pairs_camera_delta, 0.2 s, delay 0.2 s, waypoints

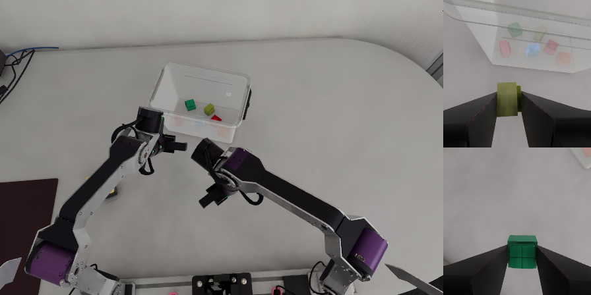R 10 115 795, -9 32 94, 78 -56 27, 31. L -167 -21 877, 11 -13 99, 99 11 -10, 22. Camera 923, -2 -41 -91

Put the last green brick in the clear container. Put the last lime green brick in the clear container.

R: position x=-2 y=-77 z=-15 rotation rx=+5.2 ry=-5.3 rz=+0.5 grip=-25 | L: position x=+1 y=-32 z=-37 rotation rx=+1.8 ry=+3.0 rz=+2.1 grip=-17
